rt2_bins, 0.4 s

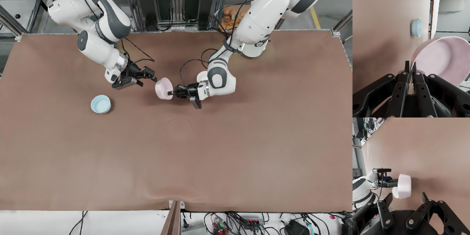R 393 -126 252, 0 53 -85, -2 -85 -53, 87. L 396 -27 136, -4 -94 -33, -3 -33 94, 5. Camera 855 32 1036, -33 -3 -94, 0 100 -3

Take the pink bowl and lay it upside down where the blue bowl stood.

0 128 128 128 128 128 128 2 128 127 128 128 128 129 255
